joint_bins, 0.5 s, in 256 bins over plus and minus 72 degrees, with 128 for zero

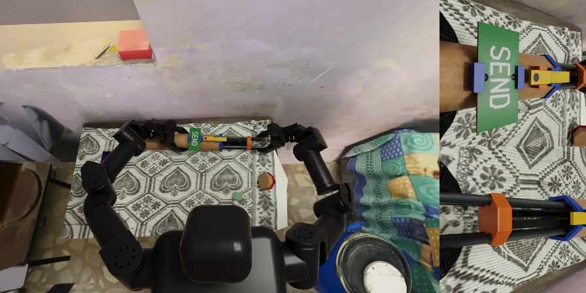R joints -36 -43 36 -74 -4 8 75, 499 -223 26, 5 66 -75, 100 -7 0, 59. L joints -70 41 -91 -61 39 -5 -60, 522 138 37, -4 -71 -71, -100 6 0, 78. Camera 72 -13 1153, 35 -1 -94, -4 -100 -1

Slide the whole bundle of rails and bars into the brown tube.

126 136 133 115 133 148 123 120 128 128 128 128 128 128 128 166
